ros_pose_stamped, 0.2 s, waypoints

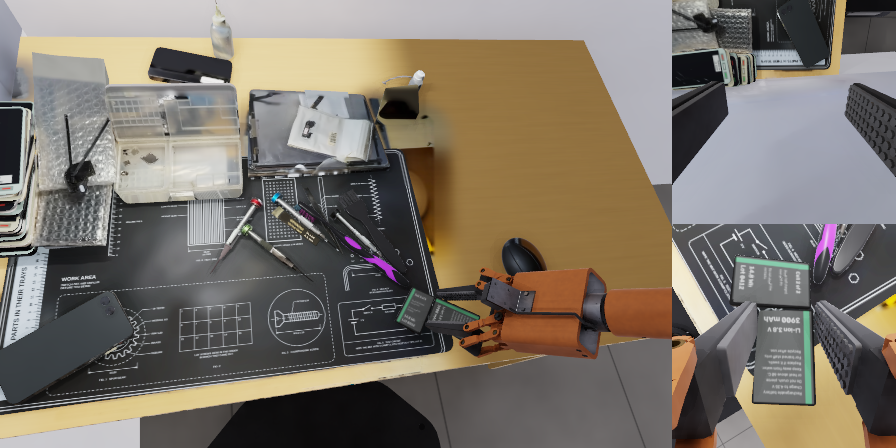R 308 -143 54, 26 43 -86, 86 -50 1, 38. L 382 391 339, -3 -1 -100, -100 2 3, 73. Camera 200 88 608, 40 -17 -90, -13 -98 13
right_pose: {position: {x: 0.3080, y: -0.1432, z: 0.0541}, orientation: {x: -0.837, y: -0.482, z: -0.227, w: 0.127}}
right_gripper: {position: 0.0384}
left_pose: {position: {x: 0.3823, y: 0.3911, z: 0.3394}, orientation: {x: 0.699, y: -0.715, z: -0.006, w: 0.015}}
left_gripper: {position: 0.0726}

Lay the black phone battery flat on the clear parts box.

right_pose: {position: {x: 0.3088, y: -0.1425, z: 0.0547}, orientation: {x: -0.837, y: -0.482, z: -0.227, w: 0.129}}
right_gripper: {position: 0.0319}
left_pose: {position: {x: 0.3824, y: 0.3911, z: 0.3395}, orientation: {x: 0.699, y: -0.715, z: -0.006, w: 0.015}}
